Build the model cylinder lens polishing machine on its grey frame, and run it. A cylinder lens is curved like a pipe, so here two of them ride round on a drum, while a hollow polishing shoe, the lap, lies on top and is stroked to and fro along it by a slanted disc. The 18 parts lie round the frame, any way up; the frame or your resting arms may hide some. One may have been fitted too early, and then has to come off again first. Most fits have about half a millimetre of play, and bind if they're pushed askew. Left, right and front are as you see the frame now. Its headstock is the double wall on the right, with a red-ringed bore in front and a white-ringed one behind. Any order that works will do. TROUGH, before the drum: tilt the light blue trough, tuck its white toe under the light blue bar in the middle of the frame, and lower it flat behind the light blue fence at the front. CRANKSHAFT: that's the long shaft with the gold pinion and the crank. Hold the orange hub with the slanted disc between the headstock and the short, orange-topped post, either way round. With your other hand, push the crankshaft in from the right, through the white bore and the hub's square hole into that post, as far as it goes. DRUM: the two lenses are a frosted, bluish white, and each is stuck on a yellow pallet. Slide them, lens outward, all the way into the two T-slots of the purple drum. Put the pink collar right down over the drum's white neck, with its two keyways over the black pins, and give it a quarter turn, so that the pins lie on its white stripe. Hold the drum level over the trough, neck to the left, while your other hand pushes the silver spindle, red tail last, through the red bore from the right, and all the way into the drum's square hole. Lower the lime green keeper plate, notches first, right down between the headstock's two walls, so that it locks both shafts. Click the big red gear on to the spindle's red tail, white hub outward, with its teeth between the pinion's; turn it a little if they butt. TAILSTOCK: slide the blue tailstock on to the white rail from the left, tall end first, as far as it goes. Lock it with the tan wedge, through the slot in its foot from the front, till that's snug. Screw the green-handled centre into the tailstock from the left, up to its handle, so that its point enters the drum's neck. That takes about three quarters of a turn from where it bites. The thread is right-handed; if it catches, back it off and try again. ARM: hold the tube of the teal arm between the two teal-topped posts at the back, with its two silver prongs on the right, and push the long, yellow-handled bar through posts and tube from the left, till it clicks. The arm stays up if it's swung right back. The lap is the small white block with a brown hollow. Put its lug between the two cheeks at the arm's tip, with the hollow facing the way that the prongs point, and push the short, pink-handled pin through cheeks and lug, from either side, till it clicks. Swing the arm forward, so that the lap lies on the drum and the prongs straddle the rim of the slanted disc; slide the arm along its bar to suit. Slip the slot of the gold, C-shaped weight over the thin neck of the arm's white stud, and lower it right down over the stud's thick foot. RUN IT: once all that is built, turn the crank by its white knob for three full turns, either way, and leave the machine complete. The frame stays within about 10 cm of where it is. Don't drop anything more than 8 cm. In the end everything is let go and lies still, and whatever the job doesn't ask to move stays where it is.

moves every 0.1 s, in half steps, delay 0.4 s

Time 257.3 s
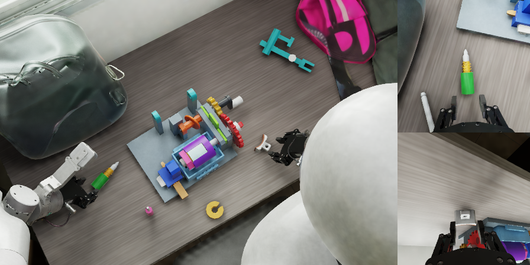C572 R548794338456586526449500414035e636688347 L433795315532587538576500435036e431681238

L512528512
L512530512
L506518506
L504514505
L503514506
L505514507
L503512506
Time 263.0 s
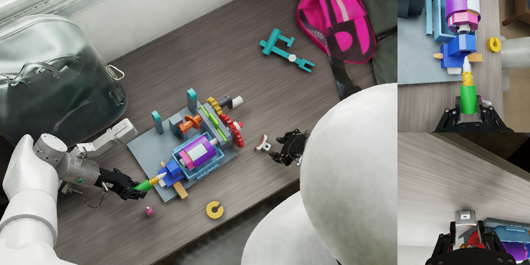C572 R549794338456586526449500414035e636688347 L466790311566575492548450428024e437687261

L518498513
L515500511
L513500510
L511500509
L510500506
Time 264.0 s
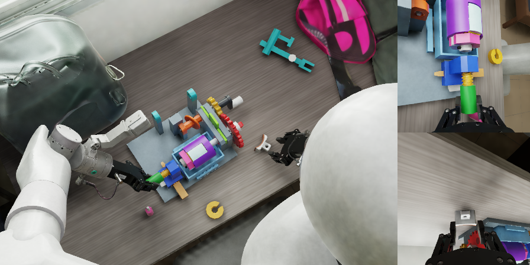C572 R549794338456586526449500414035e636688347 L472790316566575492548450428024e438687264

L511498509
L511498509
L511498509
L511498509
L511498509
L511498509
L511498509
L511498509
L511498509
L511498509
L508498507502500501490
L503498502499502502490
L500498500498502503490
L497498498497502505490
hold
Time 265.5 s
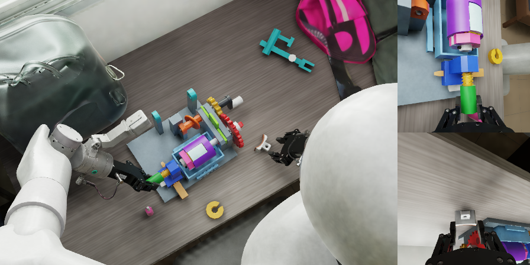C572 R549794338456586526449500414035e636688347 L472790316565575491549450428024e438686265

hold
hold
hold
hold
hold
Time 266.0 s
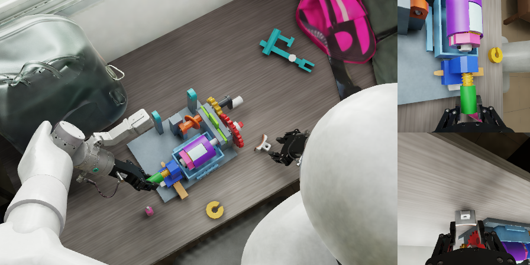C572 R549794338456586526449500414035e636688347 L472790316563577490549450428024e438684265

L502500501505500503490
L502498504510500506490
L503498502509500505490
L506498501505500503490
L506500501
L505500503498502496490
L507500504492502493490
L506500506491500492490
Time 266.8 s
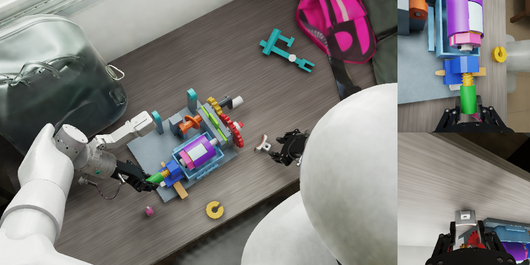C572 R549794338456586526449500414035e636688347 L472790316560580494551456426024e437683264

L507500504491498492490
L509498505489500491490
L510500503492500493490
L510502503496500495490
L506502501
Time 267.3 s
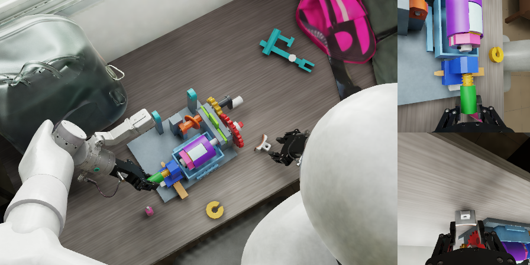C572 R549794338456586526449500414035e636688347 L472790316563577489549449429024e439685266

L507502504503500499490e502492508
L507502504507500504490e492480498
L502500501509502508490
L502498501507500504490
L501500498
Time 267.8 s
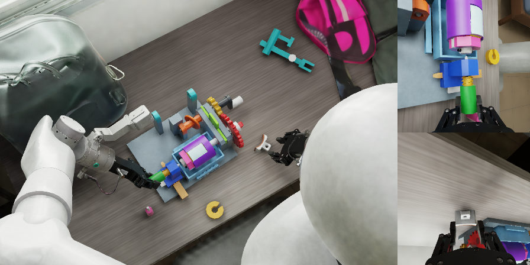C572 R549794338456586526449500414035e636688347 L474790317566574487547446431024e440686269

hold
hold
hold
hold
L503500502514500508490
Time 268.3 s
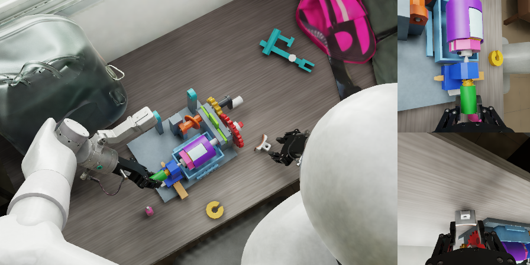C572 R549794338456586526449500414035e636688347 L474790317563577490549450428024e438683267

L505502503525500517490
L505500503530500520490
L504498505530500520490
L504496505531500518490
L504496505531500518490
L503496502530500520490
L503496502530500520490e490502446
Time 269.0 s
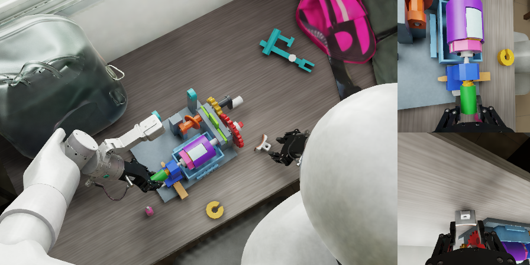C572 R549794338456586526449500414035e636688347 L475791317552585506554472420024e434679259

L503496502531500518490e492508447
L503496502531498518490
L503498502531500518490
L503498502531500518490
L503496502531500518490
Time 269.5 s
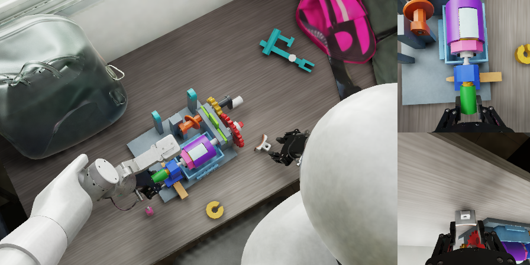C572 R549794338456586526449500414035e636688347 L474791318536588530556506417024e430676247

L503496502530500520490
L504498500528500519490
L506498501529500517490
L505498503531500518490e509534477
L504498500531500518490e509538480
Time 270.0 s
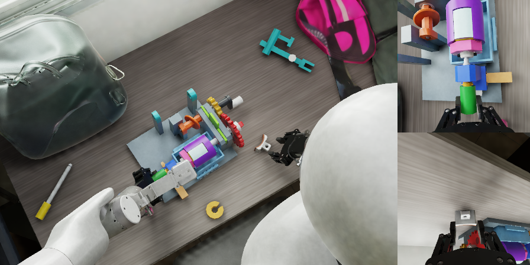C572 R549794338456586526449500414035e636688347 L474790319518581556551541424024e430680238

L504498500531498518490
L503498502530500520490
L505498503530500520490
L505500503531500518490
L505500503531500518490
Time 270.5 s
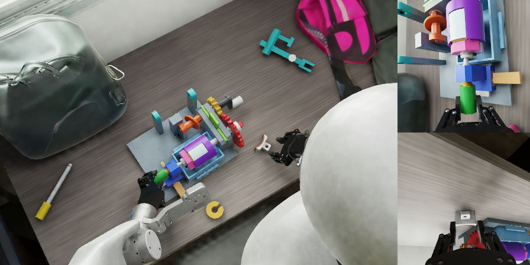C572 R549794338456586526449500414035e636688347 L474790319506566575542566438024e432686235

L505498503530500520490
L505498503530500520490e528554496
L505498503532502521490e532556493
L503500502533500519490
L503500502531500518490
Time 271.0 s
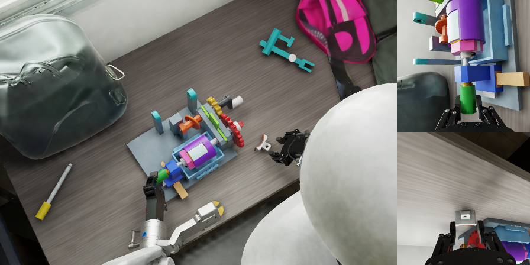C572 R549794338456586526449500414035e636688347 L474789319495544590528587459024e437697235

L503498502530500520490
L505498503532500521490e549556484
L503498502518500513490e534538481
L502500501506498501490
hold
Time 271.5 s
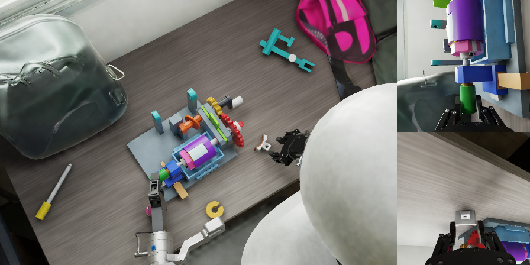C572 R549794338456586526449500414035e636688347 L474789319490516598511598485024e444709235

L502500504
L502498504
L503498502
hold
hold
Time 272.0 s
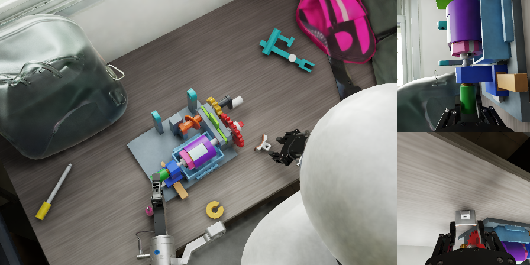C572 R549794338456586526449500414035e636688347 L474789319489507599505600493024e449715233

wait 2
L502500501500500500514
L500500500500500500511
L500500500500500500510
L492504498e501500487
L492504498e501500487
L493504496
L497502498
hold
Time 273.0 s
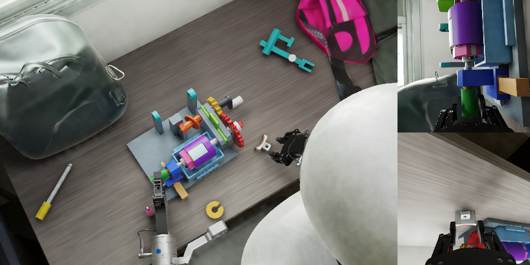C572 R549794338456586526449500414035e636688347 L475788320490507599506600494034e449715233

hold
L502496473488506493506
L502492445475510483506
L496488456468506479505
L497486482468502479500e460436461
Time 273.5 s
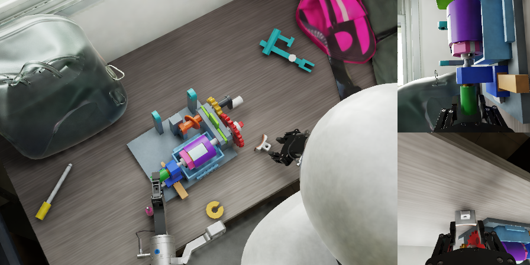C572 R549794338456586526449500414035e636688347 L474789320489507599506600493034e448713231

L497482501471500478500e468442467
L494482503471500478500
L495484509471500478500
L495484509471500478500
L497484510471500478500
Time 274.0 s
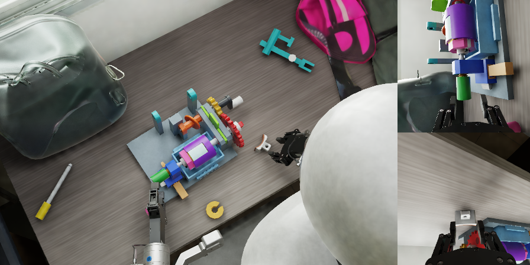C572 R549794338456586526449500414035e636688347 L475788311498535594522592466040e439700224

L493482512470500480500
L492484514470500480500
L494484515473500479500
L494484515473500479500
L492486514471500478500
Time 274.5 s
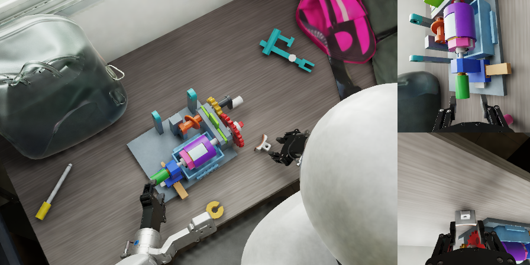C572 R549794338456586526449500414035e636688347 L474787312507561579538571441040e434688220

L491486516470500480500
L490488517472500481500
L492488518472500481500e498504520
L490490517470500480500e498510524
L492498518470498480500
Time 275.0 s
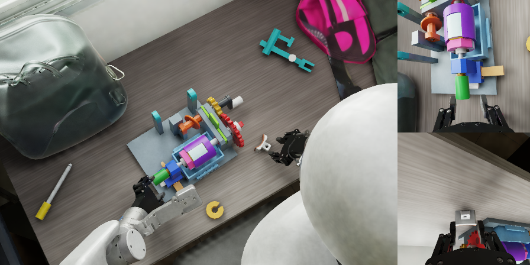C572 R549794338456586526449500414035e636688347 L474785312522579558550542424040e432682221

L493504519470500480500
L498510520472500481500
L500514521475500483500
L501512514484500488500
L500510512493500496500
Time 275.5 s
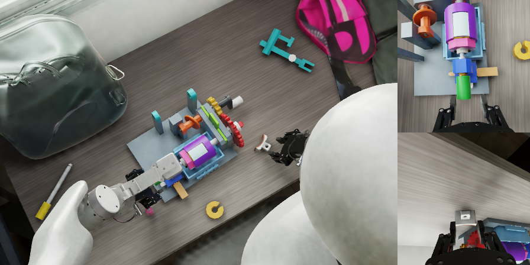C572 R549794338456586526449500414035e636688347 L473785314538586533555508417040e431683228

L503510506
L509510505
L508512502
L506514501
L504512500
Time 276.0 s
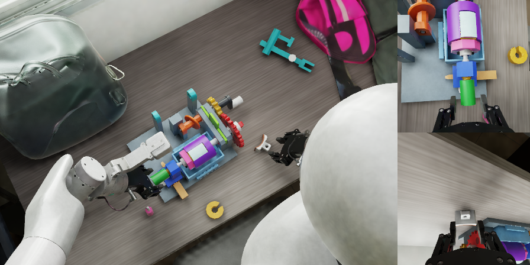C572 R549794338456586526449500414035e636688347 L474788318545586523555493417040e432686238

L503506502
hold
hold
hold
hold
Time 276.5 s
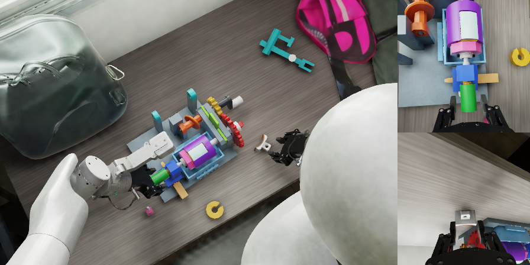C572 R549794338456586526449500414035e636688347 L475790318545586522555492417040e432688239

L500500500500500500460
L500500500500500500460
L500500500500500500472
L500500500500500500477
L500500500500500500477
L500500500500500500477
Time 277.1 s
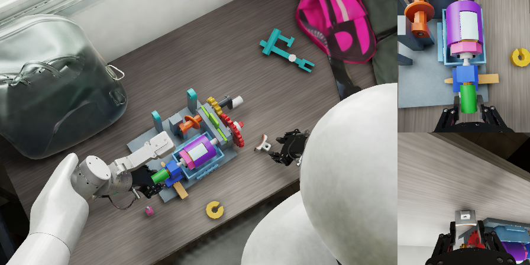C572 R549794338456586526449500414035e636688347 L475790318545586522555492417024e432688239

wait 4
L502500501514500508490
L503500502528500516490
L503500502533500519490
L504498500532500521490
L504498500532500521490
L504498500531500518490
L503498499531500518490
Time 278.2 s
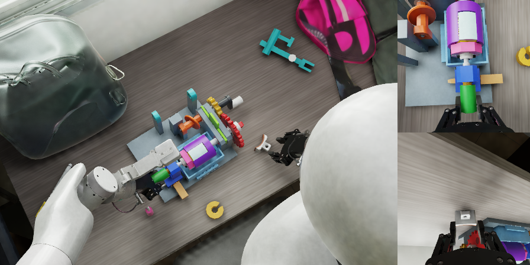C572 R549794338456586526449500414035e636688347 L475790319537586536555511417024e432687234

L503498499532500521490
L504498500532500521490
L504498500531500518490
L504498500531500518490e512524479
L504498500530500520490e515528483
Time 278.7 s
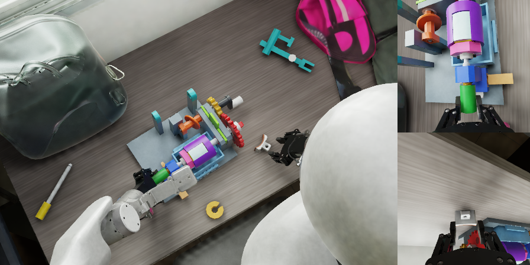C572 R549794338456586526449500414035e636688347 L475790319521578560550544425024e433688226

L504498500530500520490
L504500500531500518490
L504500500533500519490
L504498500532500521490
L504498500532500521490
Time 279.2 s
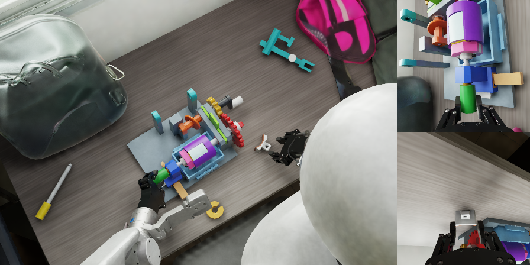C572 R549794338456586526449500414035e636688347 L475790319508561579538571442024e436694222

L504500500532500521490
L504500500532500521490
L504500500530500520490
L504498500530500520490
L504498500532500521490e546552501
